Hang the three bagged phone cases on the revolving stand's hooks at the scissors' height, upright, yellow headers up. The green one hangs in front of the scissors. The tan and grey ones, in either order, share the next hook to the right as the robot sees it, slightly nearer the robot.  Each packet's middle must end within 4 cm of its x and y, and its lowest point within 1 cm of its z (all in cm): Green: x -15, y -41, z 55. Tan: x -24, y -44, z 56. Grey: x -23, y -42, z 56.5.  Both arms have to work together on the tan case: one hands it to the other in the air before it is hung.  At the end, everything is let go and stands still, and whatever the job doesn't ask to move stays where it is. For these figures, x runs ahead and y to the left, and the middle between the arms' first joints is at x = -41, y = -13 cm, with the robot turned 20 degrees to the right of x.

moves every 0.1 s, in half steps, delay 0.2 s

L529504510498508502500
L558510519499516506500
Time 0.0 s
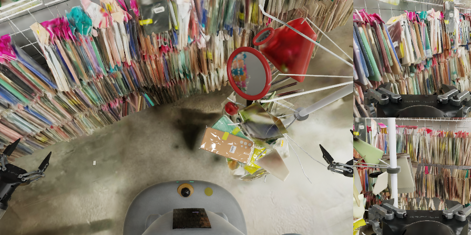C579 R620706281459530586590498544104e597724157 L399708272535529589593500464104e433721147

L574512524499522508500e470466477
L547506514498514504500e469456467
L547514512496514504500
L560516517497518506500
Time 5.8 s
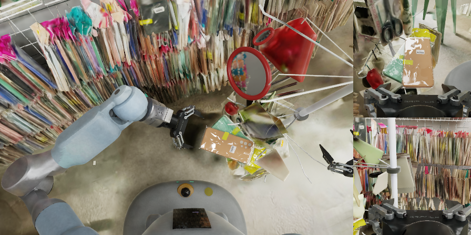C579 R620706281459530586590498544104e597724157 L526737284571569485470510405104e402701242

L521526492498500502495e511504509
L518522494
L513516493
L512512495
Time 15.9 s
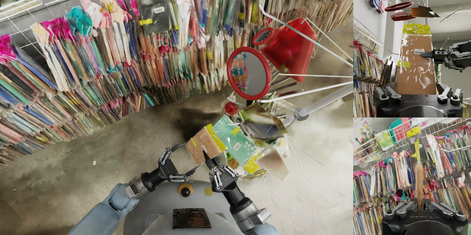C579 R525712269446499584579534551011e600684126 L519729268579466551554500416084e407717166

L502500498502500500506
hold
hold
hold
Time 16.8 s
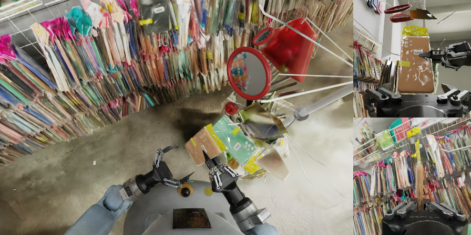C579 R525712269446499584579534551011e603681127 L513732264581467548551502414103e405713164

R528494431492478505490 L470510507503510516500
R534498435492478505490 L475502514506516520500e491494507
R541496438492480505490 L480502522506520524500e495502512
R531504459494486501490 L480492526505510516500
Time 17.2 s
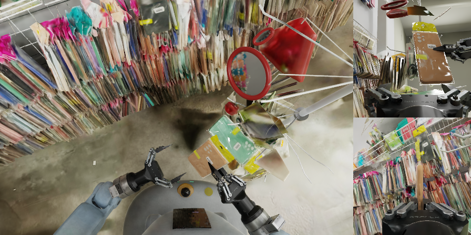C579 R529710258436499577570540559011e611669128 L508734264587474542545507411103e402710165

R534508471496490498490 L482494526506514520500
R546502472496490502490e509456507 L482500524506520526500
R554508471496490500490e504458504 L481494534509522529500e480502552
R556508475496490500490 L491496533507524530500e489510553
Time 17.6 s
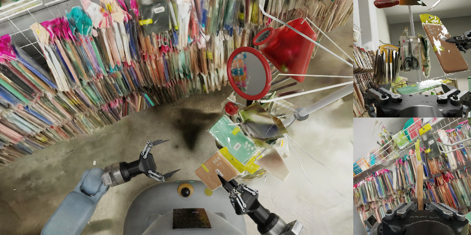C579 R537709249428499569562545565011e620654132 L504734269595488529531517406103e398710171

R556506477496490500490 L501490536508522527500
R554508477496490500490e494482497 L509494537511522529500
R533506485498494500490e481502486 L525496532509524529500
R516504499 L531494533508524527500
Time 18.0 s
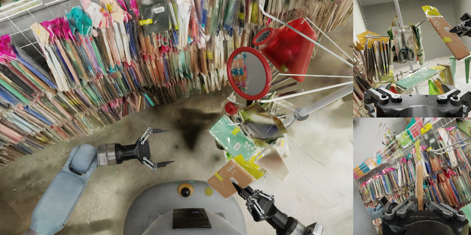C579 R548710244423500563556547568011e620647133 L504734275599508512510525404103e396711185

L533492533508524527500
L531492533506524528500
Re487510489 L531490535508524527500
Re483512487 L533494535508522527500
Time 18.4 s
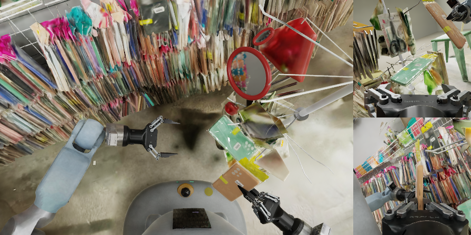C579 R550710243423500563556547568011e618648131 L510734281596529496487529405103e397714204

L533494535506522528500
L533494533506524528500
L537494533506524528500e525458624
L541496531507524530500e527446624
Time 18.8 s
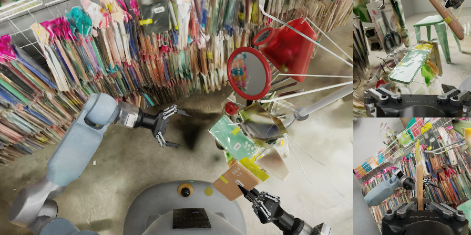C579 R550710244423500563556547568011e617649130 L517734287586548483466529410103e403713226

Re489508491 L542504526509524531500
Re487508489 L552504522509524529500
L552506518504522526500e555444602
L546504516504518522500e546436586
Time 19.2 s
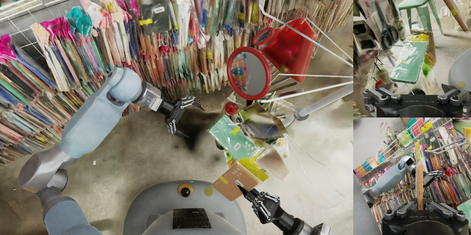C579 R550710243423500563556547568011e616650129 L524735292572564473448525418103e410706246

L531508515504514520500
L517504507503508512500
L515504507503506510500e511458533
L515506507501506510500e511448537
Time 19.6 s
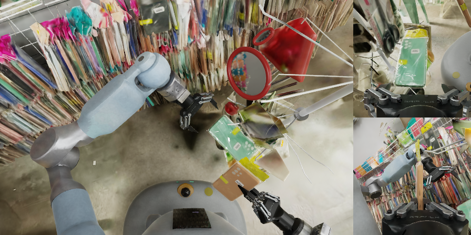C579 R550710243423500563556547568011e615650129 L533735294559573467436519426103e420697262

Re489506493 L515504507503506510500
Re487508491 L510504505503506510500
L510502503501504508500e512458525
L510502503501504506500e508452525
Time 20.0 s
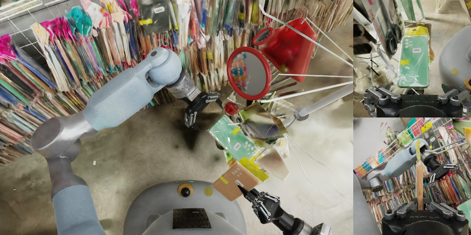C579 R550710243423500563556547568011e614651128 L536736295552578466431515429103e424689268

L505504508503504506500
L508504503501504506500
L508502503501504506500e512458519
L504502502e502450518
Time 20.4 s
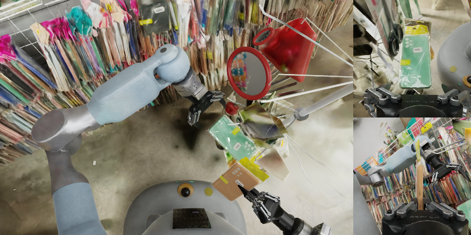C579 R550710243423500563556547568011e614651128 L538736296549580465429514431103e426683272

L497502506
L496504500
hold
hold
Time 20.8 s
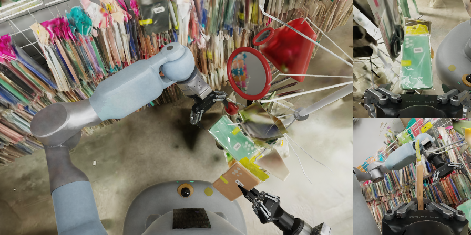C579 R550710243423500563556547568011e614651128 L539736296547581464428512432103e427678274

hold
L509520491
L519534484
L518538480
L517532482e507488507
L515526487e505478508
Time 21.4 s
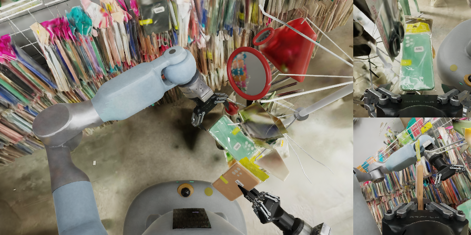C579 R550710243423500563556547568011e614651128 L541741294547581465428513432103e428678274

L507522491
L507516491
L507512491
L507512491e505490506
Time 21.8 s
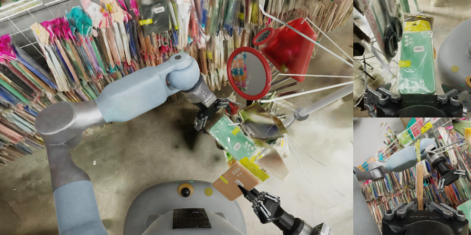C579 R550710243423500563556547568011e614651128 L543745292547581465428512432103e429677275

L507512491500500502500e505486506
L504510496
L506508495
L506508495
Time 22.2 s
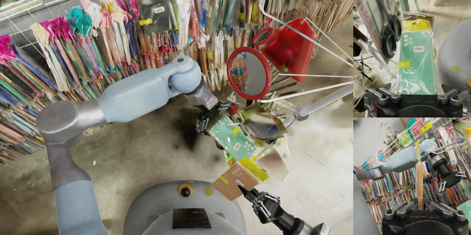C579 R550710243423500563556547568011e614651128 L545747291547581465428512432103e430676276

L504508496
L502506496500500500460
L502504498500500500460e502490504
L502502498500500500468e502490504
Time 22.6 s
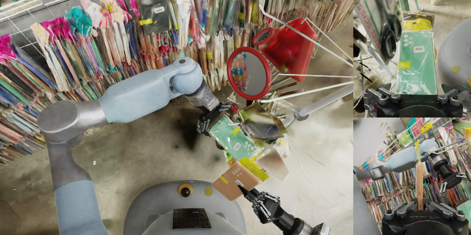C579 R550710243423500563556547568011e614651128 L545748291547581465428512432094e430676276

L498502500500500502475
L500502498500500502475
L500502498500500500475
hold
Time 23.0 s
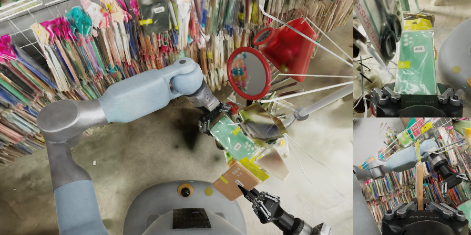C579 R550710243423500563556547568011e614651128 L546748291547581465428512432088e430675276

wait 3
L478494506
L457484512
L439476515
L437468516500498498490
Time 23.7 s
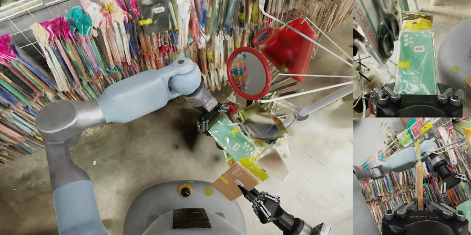C579 R550710243423500563556547568011e614651128 L541748291547581465428512432088e427674275

L453474510
L452476504497494492490
L445474495495490486490
L454484500497490490490e445488467
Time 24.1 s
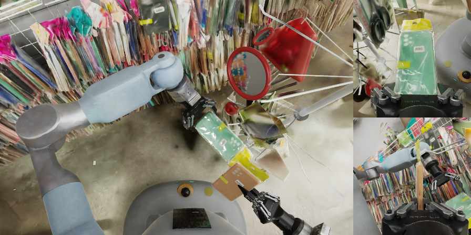C579 R550710243423500563556547568011e614651128 L530743293549580465429513431088e417672270

L463486485495488486490e442496457
L454482476492484479490
L444484475488476475490
L457482470488476473490
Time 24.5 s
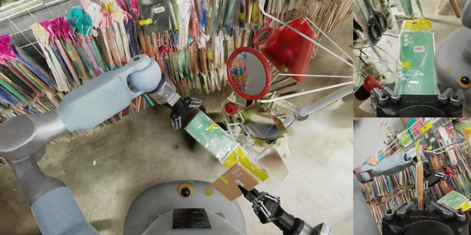C579 R550710243423500563556547568011e614651128 L520740291561572467439517423088e404672260

L465482469488478473490
L469484471488478473490
L473484472490478473490
L471484472490476475490
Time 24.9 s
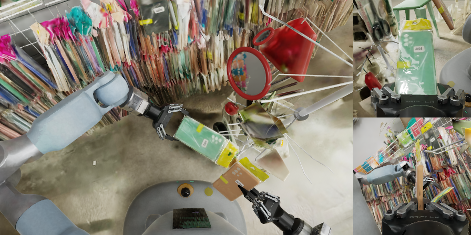C579 R550710243423500563556547568011e614651128 L513737286577558473454520413088e391674245

L478484474488476475490
L484484475488478473490e472512428
L496484478488478473490e481514439
L504486482488476473490
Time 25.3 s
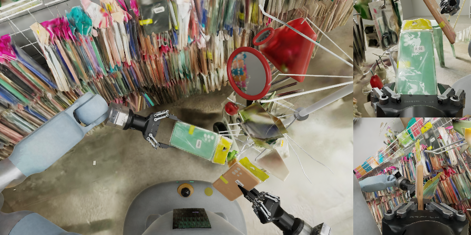C579 R550710243423500563556547568011e614651128 L507733282590540483474520406088e383675230

L515484483488478473490
L519486484488478475490
L521488486488478475490
L521486484488478473490
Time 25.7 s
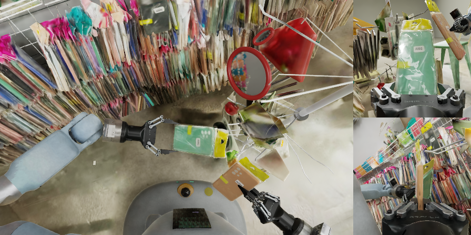C579 R550710243423500563556547568011e614651128 L509730279598521497494515401088e380677220

L525486488488478473490
L525490490488482477490
L517496490491490485490
L516498497495494490490e505524490
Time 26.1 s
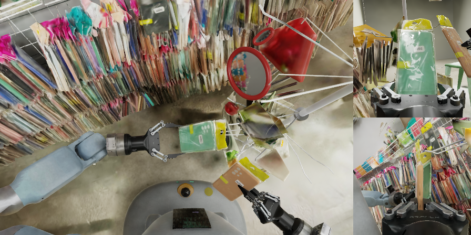C579 R550710243423500563556547568011e614651128 L513727278599501514514506401088e380680215

L514496503497494494490e507526489
L516496505497494494490
L512496503497496494490
L512496503497498494490
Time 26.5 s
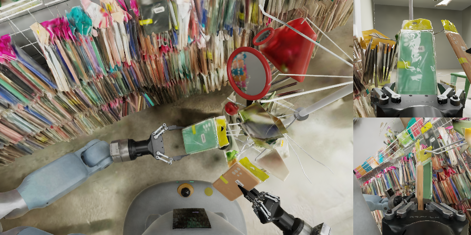C579 R550710243423500563556547568011e614651128 L516726278598497518518502402088e381684214

L510496505497496494490
L510496505499496494490
L508498501
L506500499e503514490
